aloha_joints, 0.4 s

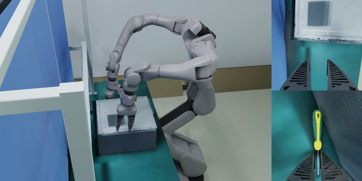R joints 30 -19 -144 -82 5 11 31, 537 -80 20, 13 14 -98, 34 92 18, 17. L joints -82 75 159 -118 -18 37 -64, 462 397 257, 15 2 -99, -98 -10 -15, 58. Camera 511 1573 1314, -8 -82 -56, -100 10 0
[-1.425, 1.315, 2.781, -2.059, -0.310, 0.654, -1.125, 0.48, 0.524, -0.337, -2.509, -1.428, 0.086, 0.194, 0.534, 0.14]

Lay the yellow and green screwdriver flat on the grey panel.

[-1.425, 1.315, 2.781, -2.059, -0.310, 0.654, -1.124, 0.50, 0.518, -0.330, -2.507, -1.421, 0.089, 0.192, 0.536, 0.00]
